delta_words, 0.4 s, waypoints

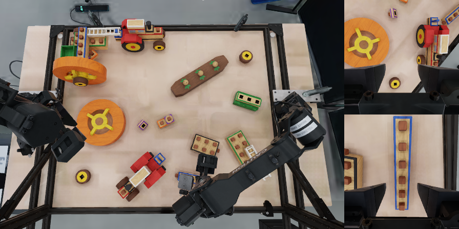R 101 737 -90, 0 100 1, -18 1 -98, 54. L -246 526 62, 29 95 -12, 63 -28 -72, 51. Camera 805, 0 98 20, 100 0 0

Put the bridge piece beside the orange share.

R down 43 away 1 tipaway 0 open 1 L tipaway 0 open 1
